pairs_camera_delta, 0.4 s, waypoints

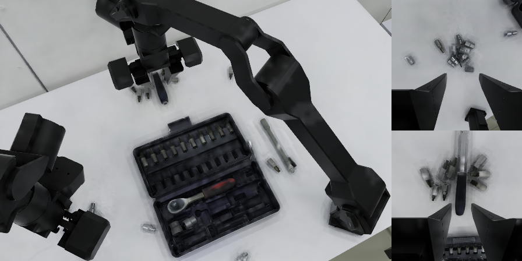R -80 -106 776, 3 45 89, 94 -33 13, 31. L -225 161 590, -1 45 89, 91 37 -18, 50. Camera 703, 0 -43 -90

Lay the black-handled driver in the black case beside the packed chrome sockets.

R: position x=-1 y=+13 z=+35 rotation rx=+0.0 ry=+0.3 rz=+0.5 grip=-1 | L: rotation rx=+0.0 ry=+0.0 rz=+0.1 grip=-1
